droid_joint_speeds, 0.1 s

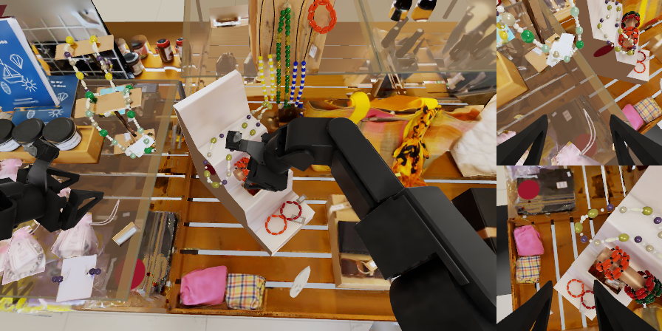R joints -53 36 57 -65 -55 61 51, 492 -177 328, 6 53 -84, 99 -14 -2, 41. L joints 21 -30 -28 115 36 7 -70, 437 129 391, 59 -38 -71, -55 -84 -1, 64. Camera 194 -187 889, 50 2 -87, 1 -100 -2

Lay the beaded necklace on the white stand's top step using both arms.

[-0.01, 0.00, 0.00, 0.00, 0.01, 0.00, 0.00, 0.57, 0.00, 0.00, 0.00, 0.00, 0.00, 0.00, 0.00, 0.34]
